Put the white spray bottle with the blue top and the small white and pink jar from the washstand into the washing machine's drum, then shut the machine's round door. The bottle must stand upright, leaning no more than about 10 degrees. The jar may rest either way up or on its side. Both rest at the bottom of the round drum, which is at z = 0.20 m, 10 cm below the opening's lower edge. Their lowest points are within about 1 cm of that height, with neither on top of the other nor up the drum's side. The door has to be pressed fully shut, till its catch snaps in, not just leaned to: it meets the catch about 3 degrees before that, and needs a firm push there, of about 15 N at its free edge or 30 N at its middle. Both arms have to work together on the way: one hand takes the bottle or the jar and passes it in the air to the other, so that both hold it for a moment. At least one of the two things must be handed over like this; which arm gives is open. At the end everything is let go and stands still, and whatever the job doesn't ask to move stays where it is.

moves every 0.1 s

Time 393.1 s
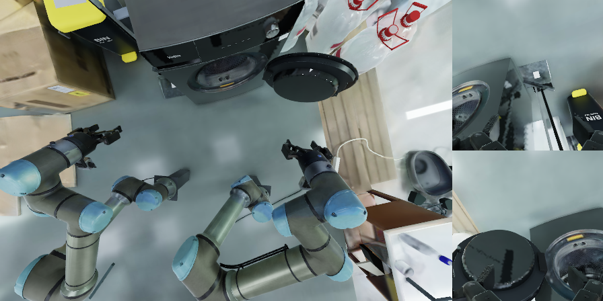C595 R557650247503588547400499508087 L373649262503588547400498510088

R516501502500498496500
R533502503500496492500
R554504505500494488500
R561505505500493486500
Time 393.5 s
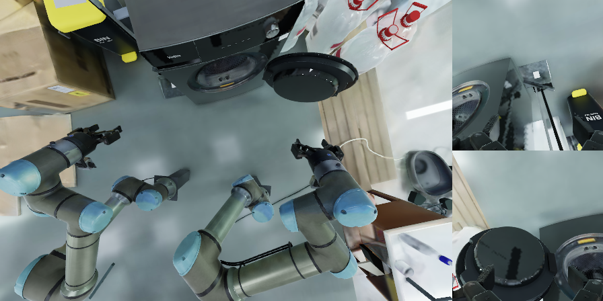C595 R569651249510588547400509503087 L373649262503588547400498510088

R571506504500492484500
R574507502499491483500
R577508497498491482500
R576508494497491482500
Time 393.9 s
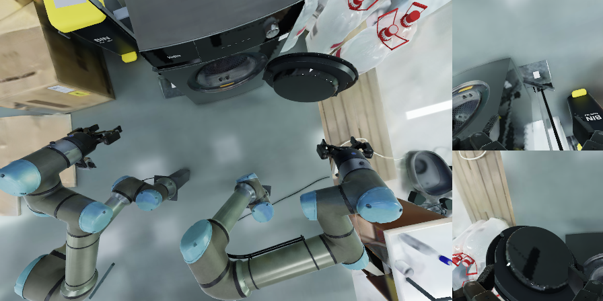C595 R596654249523585548405531492087 L373649262503588547400498510088

R575509487496491482500
R574509484495492483500
R573510478493492483500
R572510476492492483500
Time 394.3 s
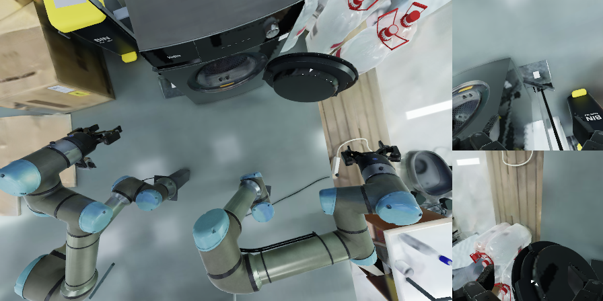C595 R623657243537581545416550479087 L373649262503588547400498510088

R570511470491492482500
R568512467491493483500
R566512461490494483500
R564513459489494484500
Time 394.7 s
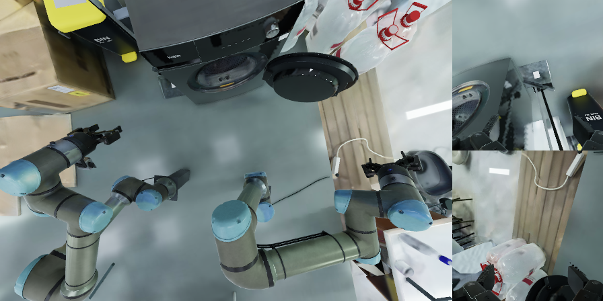C595 R648661230550577540431563465087 L373649262503588547400498510088

R561513454487494484500
R558513452486494485500
R555513447485494485500
R552514446485494486500
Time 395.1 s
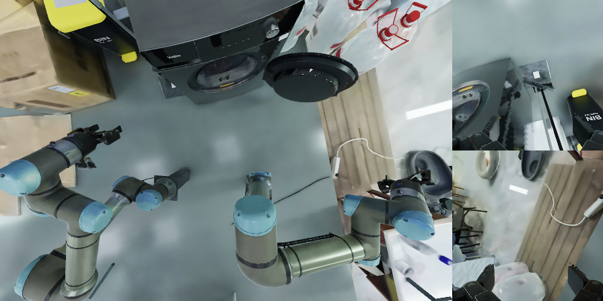C595 R669666213562572531447568449087 L373649262503588547400498510088

R549515442484495486500
R546515440483495487500
R541515436482496488500
R538514435482496489500
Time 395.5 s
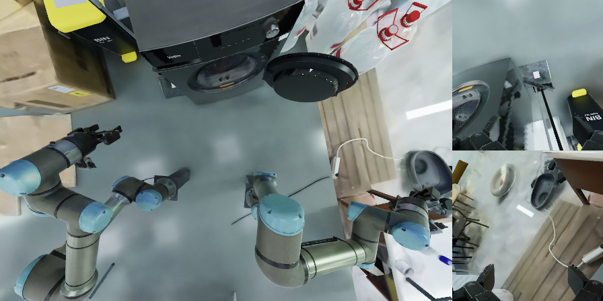C595 R685671191572567520461562432087 L373649262503588547400498510088

R534515433481496489500
R531515431480496490500
R526516429479497491500
R523515428479498492500
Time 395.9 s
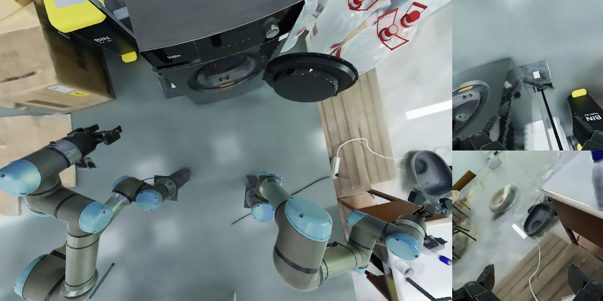C595 R696676166579560507472547416087 L373649262503588547400498510088

R518516427478498493500
R514516426477498493500
R509517425477499495500
R506517425476499495500
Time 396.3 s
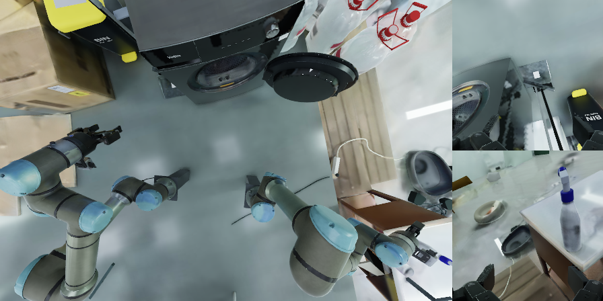C595 R701682139584554493477523406087 L373649262503588547400498510088

R511520430478499497500
R517523434480499497500
R531528449487500498500
R539531461491500498500
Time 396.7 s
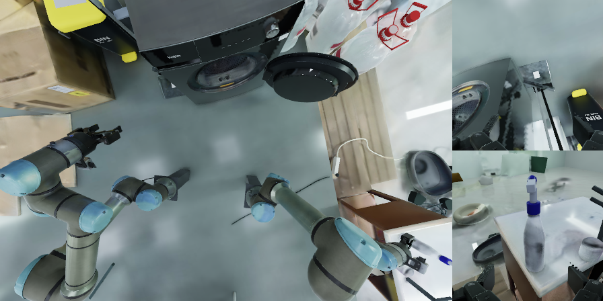C595 R708690117586548482478503402087 L373649262503588547400498510088

R545531478496500499500
R544530485
R537523492
R531520493
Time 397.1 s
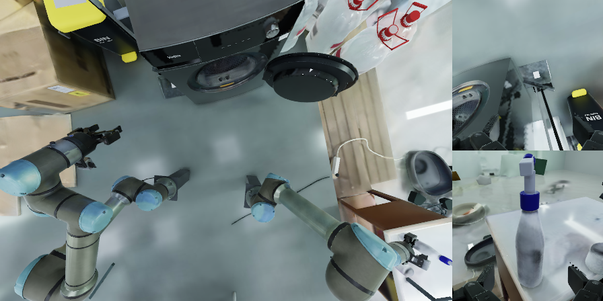C595 R723701112586547481478500402087 L373649262503588547400498510088

R517510496
R508505498
hold
hold
R509504498
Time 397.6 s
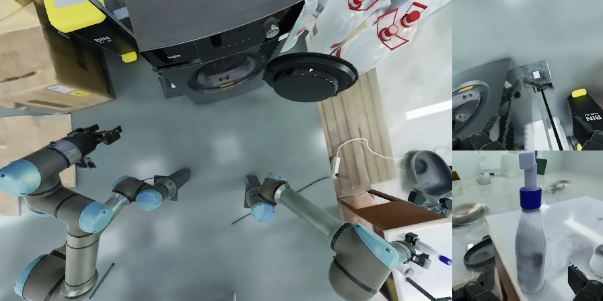C595 R727703111586547481478500402087 L373649262503588547400498510088

R518508496
R528513495
R530515495
R531515494
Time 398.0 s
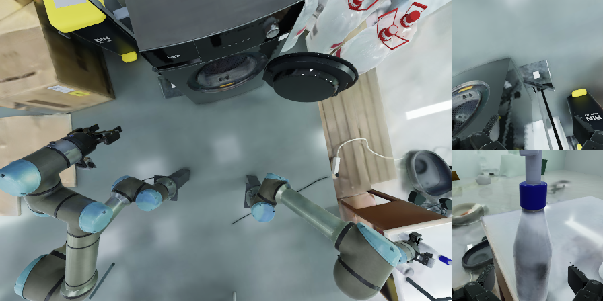C595 R736707109586547481478500402087 L373649262503588547400498510088

R530514494
R525512495
R521511497
R511506498500500501460
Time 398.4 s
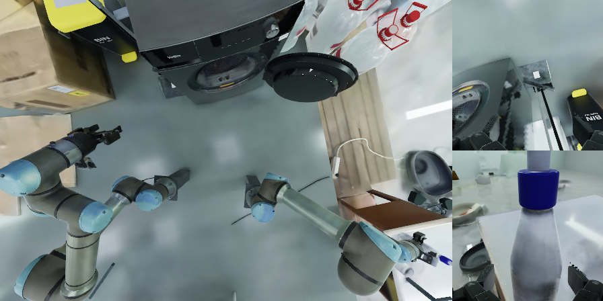C595 R745711107586547481478500402087 L373649262503588547400498510088

R505503499500500501460
R500500500500500501460
R500498500500500500460
R500498500500500500460
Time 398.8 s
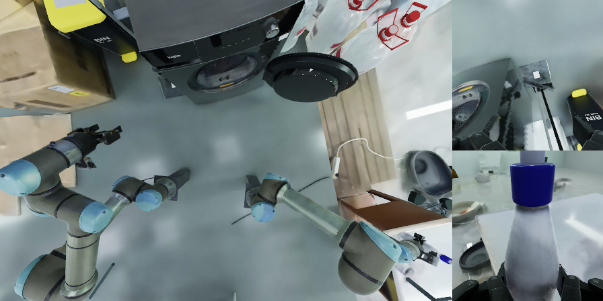C595 R745712107586548481478500402055 L373649262503588547400498510088

R500498500500500499460
R500498500500500499460
hold
hold
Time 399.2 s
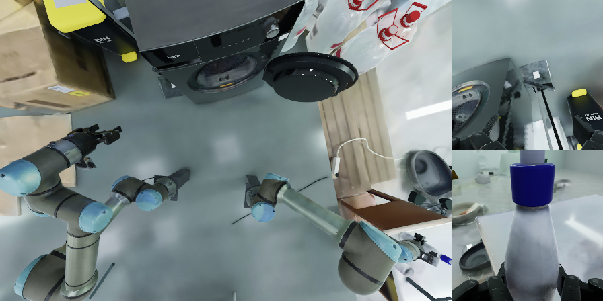C595 R745711107586547481478500402055 L373649262503588547400498510088

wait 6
R494489501
R489478503
R481464510
R478460517500498500490
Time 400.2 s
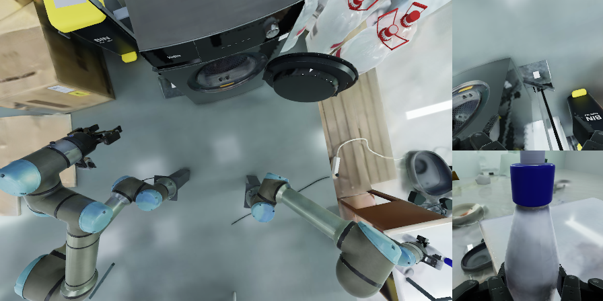C595 R741703109586547481478500402055 L373649262503588547400498510088

R474469538500495500490
R474481555500491500490
R474495569499489500490
R475497570499489500490
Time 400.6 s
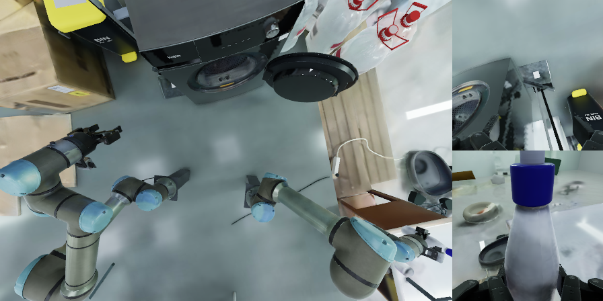C595 R731697129588547490489500401055 L373649262503588547400498510088

R475501571500489500490
R474500571500488500490
R472501570500488500490
R471500570499488500490
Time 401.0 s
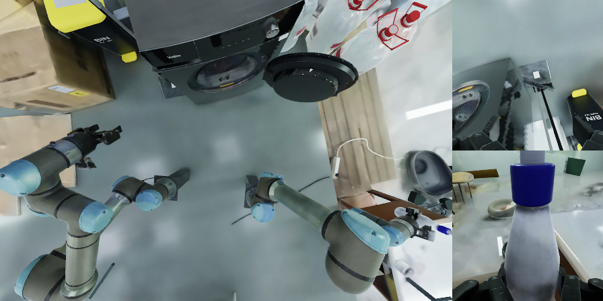C595 R721698154588548503503500400055 L373649262503588547400498510088

R468500568500488500490
R466500568500487500490
R463501566500487500490
R461501565500487499490
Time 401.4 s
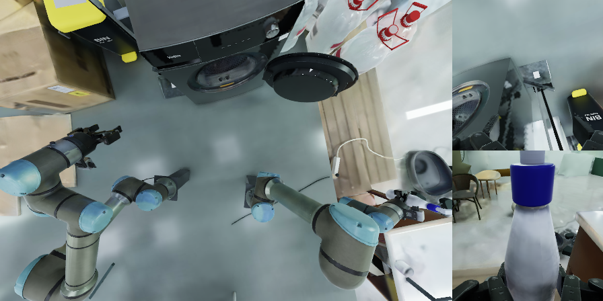C595 R709699178586548517519500402055 L373649262503588547400498510088

R459501563500487499490 L508502502501502499500
R458501563500487500490 L517503503502504498500
R457501562500487500490 L528505505503507497500
R456502561500487500490 L531506506503508497500
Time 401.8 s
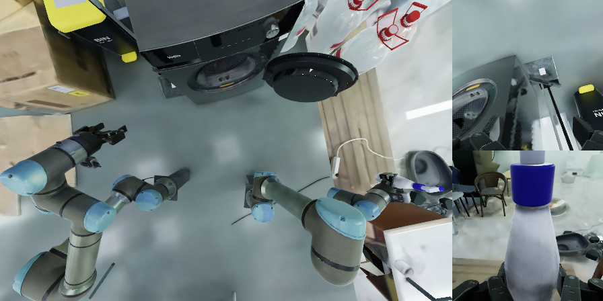C595 R693700201582548531535500406055 L379650264508587549401500515088

R455502561500486500490 L537507507503510497500
R454501561500485500490 L540508508504511497500
R453501560500485499490 L546509509504512496494
R452502559500485499490 L549510510505513495494
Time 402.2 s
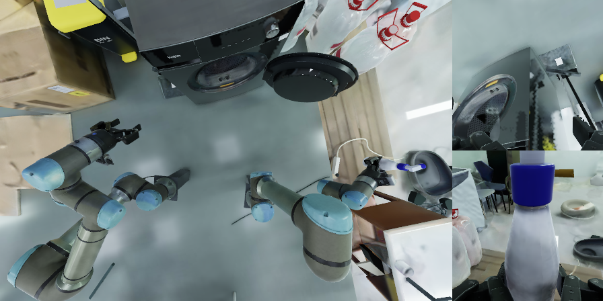C595 R677701223576547545551500414055 L394653267519584552404504528084

R450502557500485500490 L552510510505513495493
R448502555500484500490 L552511510505514495500
R445502552500484500490 L551511510504513496500
R443502550500484500490 L551511510504514496500
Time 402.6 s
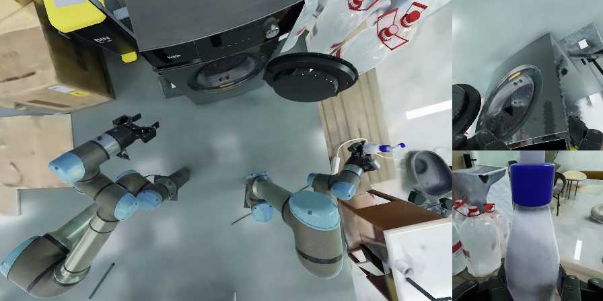C595 R657702242565547559567501426055 L413656271532579552411507545080

R440502547500484500490 L552510509505513496500
R439502545500484500490 L551510509505514495500
R438503543500484499490 L551510509505513495500
R437502542500484499490 L551511510505514495500
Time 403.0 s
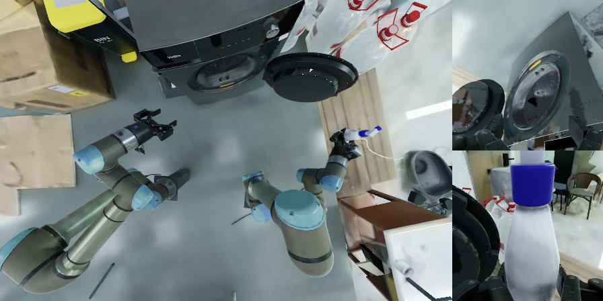C595 R635703259552547571581501441055 L432660274546573551420509559080

R436503541500483500490 L552511509505513495494
R436502540500483500490 L551511509505513495494
R435503539500483500490 L551510509505513496493
R435503538500483500490 L551510509505514496500
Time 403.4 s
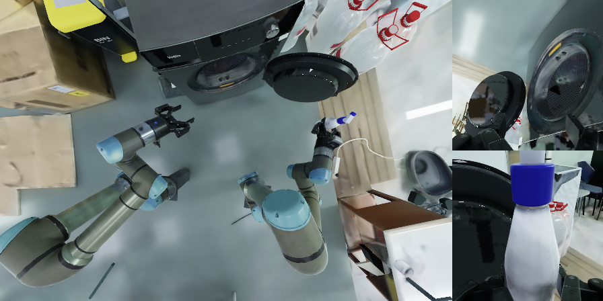C595 R612704273536547581591501459055 L450663278558566547432509572074

R433502536500482500490 L551510509505514496500
R432503534500482500490 L551509509505514495500
R430503531500482500490 L551509510505513495500
R430504529500483500490 L552509510505513495500
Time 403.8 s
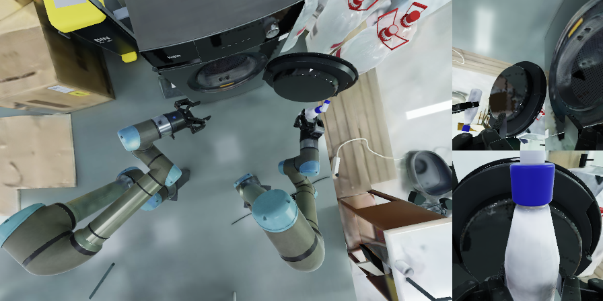C595 R587705285517547587598501481055 L468667281569560540445508583073

R429503525500482500490 L552510509505513495500
R428504523500482500490 L551509509505514495500
R426503518500482500490 L550509509505513495494
R425504516500483500490 L549509509505513496494
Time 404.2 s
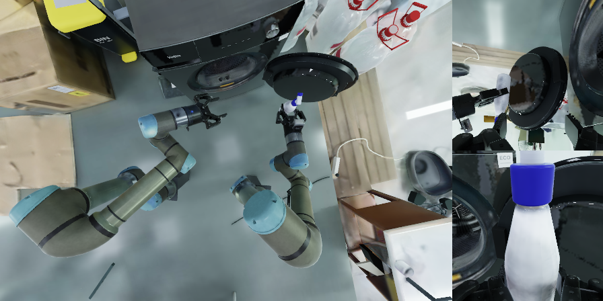C595 R561707293497547588600501503055 L487670285579553531460505592070

R426503511500483500490 L545509507504512496493
R426504509500482500490 L541508507504511496500
R432503506500484500490 L535506506503509497500
R437503504500485500490 L531506505503508497500
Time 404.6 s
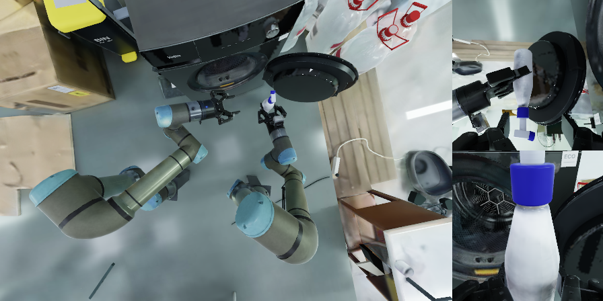C595 R535708296479547586597501524055 L501673287585548523473502596065

R449502503500488500490 L525505504503507498500
R457501502500490500490 L521505503502506498500
R476501502500495500490 L513502502501503499500
R490500501 L506501500
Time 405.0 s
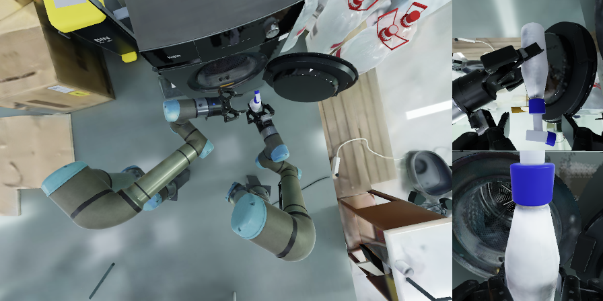C595 R521708297470547583594501534055 L507674288587546519479500598065

hold
hold
hold
L509505503
L517510507
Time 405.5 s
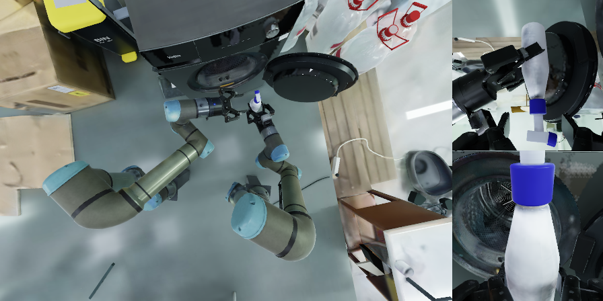C595 R521708297470547583594501534055 L509675289587546519479500598065

L527515511
L531516512
L532516512
L530516512
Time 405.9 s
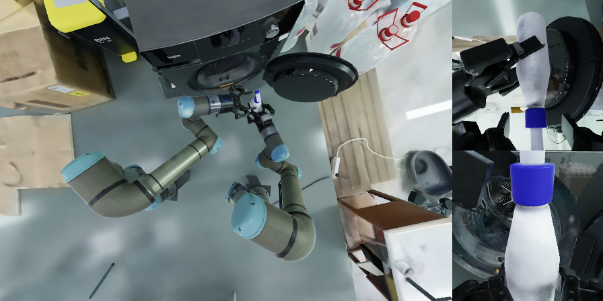C595 R521708297470547583594501534055 L520680293587546519479500598065

L524513510
L520510508
L510505504501500500460
L504502502501500500460
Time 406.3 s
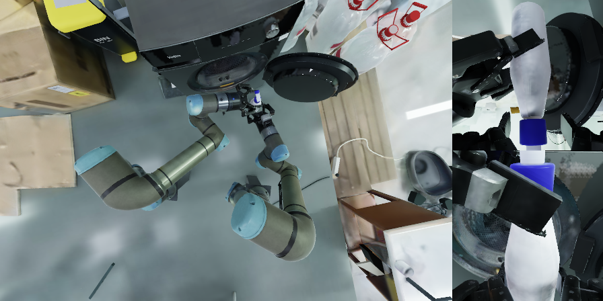C595 R521708297470547583594501534055 L526684295587545519479500598056

L500500500500500500460
L500500500500500500460
L500500500500500500466
L500500500500500500469
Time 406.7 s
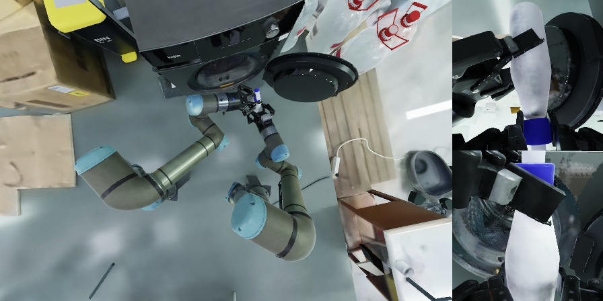C595 R521708297470547583594501534055 L526684295587545519479500598031

L500500500500500500469
L500500500500500500469
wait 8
R500500500500500500532
R500500500500500500532
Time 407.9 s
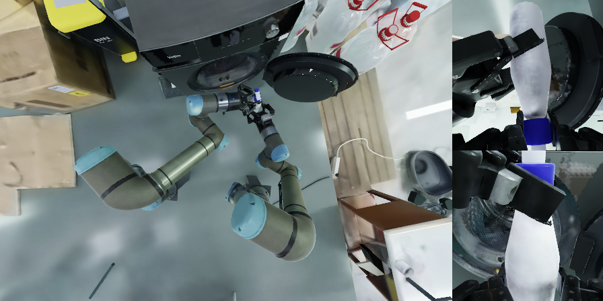C595 R521708297470547583594501534059 L526684295587545519479500598031

R500500499500500500532
R501501499500500500524
R506493486500500500512
R511486473
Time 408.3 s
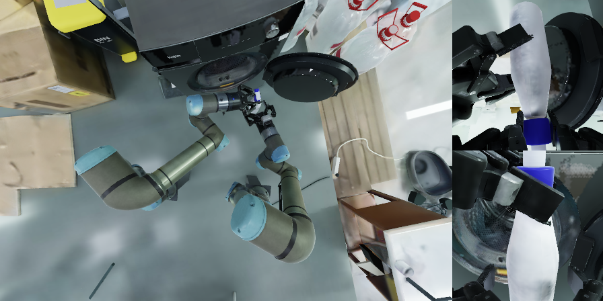C595 R522707294469547583594501534087 L526684295587545519479500598031

R521477459499501500500
R527475455499503500500
R547477466498509499500 L497503503500497500490
R562483480497515499500 L493506506500493500490
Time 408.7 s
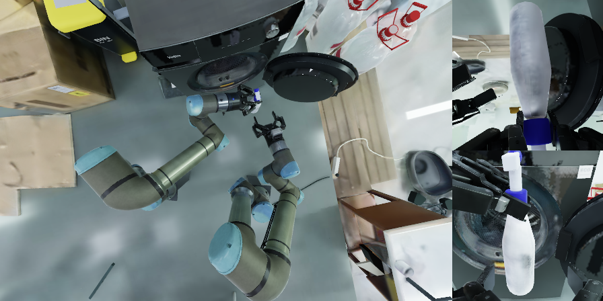C595 R535698281475548584596500528087 L525685296587546521477500597031

R575490494495519499500 L489509509500489499490
R577492496495520499500 L487510510501487499490
R577494495495519499500 L484512512501484499490
R577494492495520500500 L482513514501482499490
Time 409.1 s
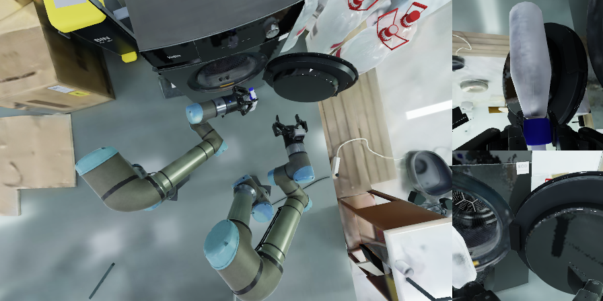C595 R562695279496553585600500504087 L520689300582545536460499592031

R576494487495520500500 L480514516501480498490
R575494484495520501500 L479515516501480498490
R574494479495519501500 L479518516501479499490
R573494477495519501500 L479518517500479499490
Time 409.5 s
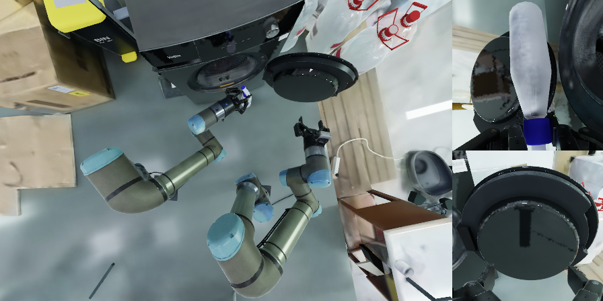C595 R589692273516558580598500480087 L512695306571543557438499578031

R572495472495519501500 L479519518501478499490
R571495469495519502500 L478519519501479498490
R569496465496519502500 L479520520502479499490
R568496463496519502500 L480520522501479498490
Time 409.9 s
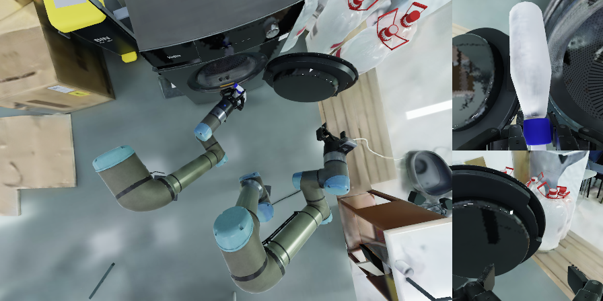C595 R615690262533562571590500457087 L505702313553541574419499559031

R566497460496519502500 L481522524502478499490
R565497459496518503500 L482521526503479498490
R563498456496518503500 L483523529503479499490
R562499454497518503500 L483523530503479498490
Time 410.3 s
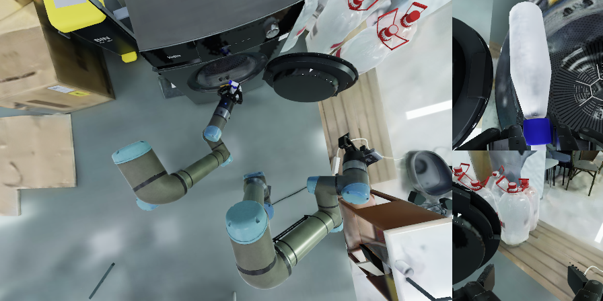C595 R638688247546567558578500438087 L498710323532537587406499535031

R560500452497518503500 L484524531503479499490
R559502450497517504500 L483524531504479499490
R556502448497517504500 L483523536504480499490
R555503445497517504500 L482522539504480499490
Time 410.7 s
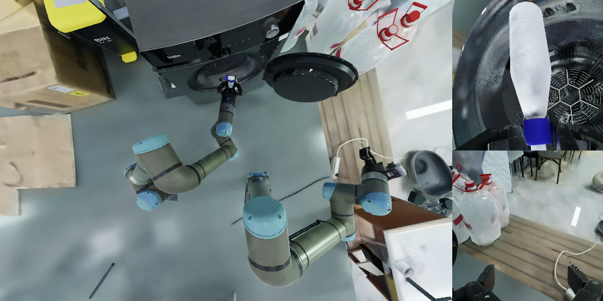C595 R659688229555570545563500422087 L492718335509533594400499510031

R552503443497517504500 L482517543504483499490
R550504441497517504500 L483513544504485499490
R546504438498516504500 L484507545504489500490
R543505437498516504500 L486505544503491500490
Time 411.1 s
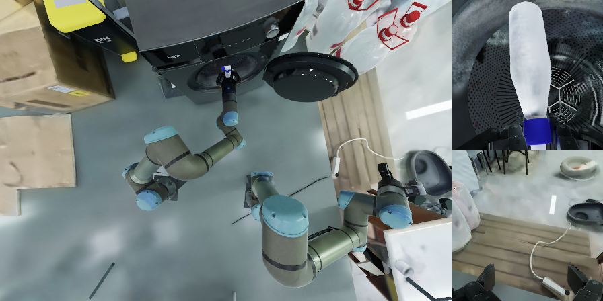C595 R677689208560574531546500411087 L486723350492528596400500492031

R541505434499516504500 L487502543503494501490
R540505434498516504500 L487502543503494500490
R538505433499515504500 L487503542503495500490
R537505433499515504500 L487505542502494500490
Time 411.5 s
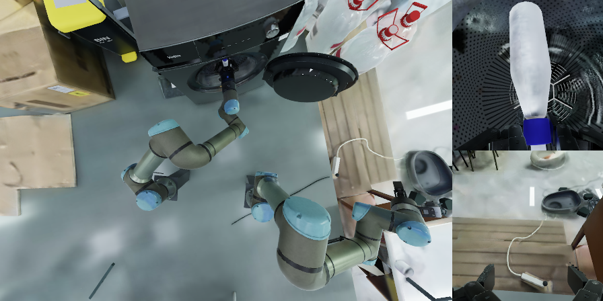C595 R691690184561577518528500404087 L482724366485525596401500485031

R535505431499515504500 L487508540500495500490
R534505431499514504500 L488510538499496500490
R532505431499514504500 L489513535498497499490
R532506431500514503500 L490515533498498499490
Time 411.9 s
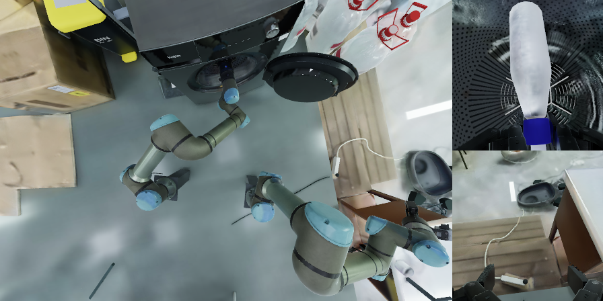C595 R704691159560580507510500401087 L478727379481526595402500480031

R530506429500514503500 L490517531497498499490
R528505428500513504500 L491518530496499499490
R524505427500513504500 L492519529495499499490
R522505427500513504500 L492519528495499499490
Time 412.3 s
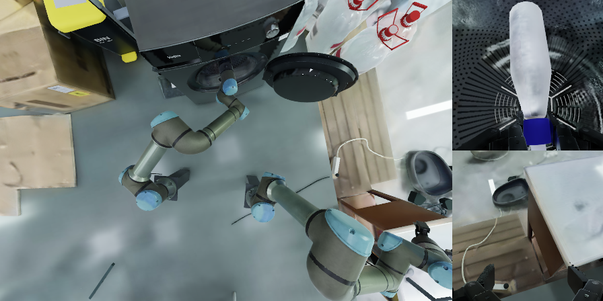C595 R714692134557582497494500400087 L475734390479531593402499479031

R519506426500513503500 L491519528495499499490
R518505426500512504500 L491519528496499499490
R515506425501512503500 L491519528496499498490
R513505424501512503500 L492520527496499498490
